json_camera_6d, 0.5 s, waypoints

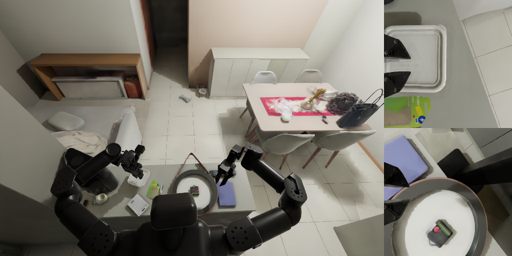R 171 340 1040, -28 84 47, -80 -47 38, 19. L -354 324 1115, -2 63 78, 96 24 -16, 20. Camera 1149, 2 -65 -76
{"right": {"position": [0.171, 0.340, 1.040], "rotation": [-0.536, 0.268, -0.801, -0.797, -0.472, 0.376], "gripper": 0.019}, "left": {"position": [-0.354, 0.324, 1.115], "rotation": [0.288, -0.742, 0.606, 0.957, 0.239, -0.163], "gripper": 0.020}}

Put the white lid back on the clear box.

{"right": {"position": [0.171, 0.340, 1.040], "rotation": [-0.536, 0.268, -0.801, -0.797, -0.472, 0.376], "gripper": 0.019}, "left": {"position": [-0.358, 0.367, 1.071], "rotation": [0.207, -0.951, 0.230, 0.977, 0.187, -0.105], "gripper": 0.020}}
